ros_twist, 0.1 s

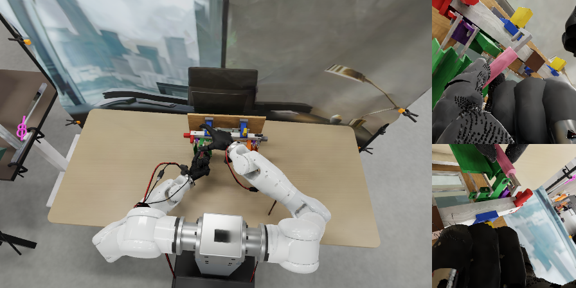R 453 89 262, -7 84 -54, -100 -6 4, 92, tips -72 -87 202, -64 -212 199, -21 -125 110, -6 -125 109, 8 -117 98. L 458 104 158, 98 15 12, 16 -98 -10, 11, tips -7 134 201, 0 150 192, -19 123 108, -9 124 94, 8 116 92. Camera -135 20 1262, 50 2 -86, 7 -100 2

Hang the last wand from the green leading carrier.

right_twist: {linear: {x: 0.000, y: 0.000, z: 0.000}, angular: {x: 0.00, y: 0.00, z: 0.00}}
right_gripper: {position: 0.094}
right_thumb: {thumb_x: 0.000, thumb_y: 0.000, thumb_z: 0.000}
right_index: {index_x: 0.000, index_y: 0.000, index_z: 0.000}
right_middle: {middle_x: 0.000, middle_y: 0.000, middle_z: 0.000}
right_ring: {ring_x: 0.000, ring_y: 0.000, ring_z: 0.000}
right_little: {little_x: 0.000, little_y: 0.000, little_z: 0.000}
left_twist: {linear: {x: 0.012, y: 0.001, z: -0.013}, angular: {x: -0.30, y: 0.16, z: -0.12}}
left_gripper: {position: 0.000}
left_thumb: {thumb_x: 0.000, thumb_y: 0.000, thumb_z: 0.000}
left_index: {index_x: 0.000, index_y: 0.000, index_z: 0.000}
left_middle: {middle_x: 0.000, middle_y: 0.000, middle_z: 0.000}
left_ring: {ring_x: 0.000, ring_y: 0.000, ring_z: 0.000}
left_little: {little_x: 0.000, little_y: 0.000, little_z: 0.000}
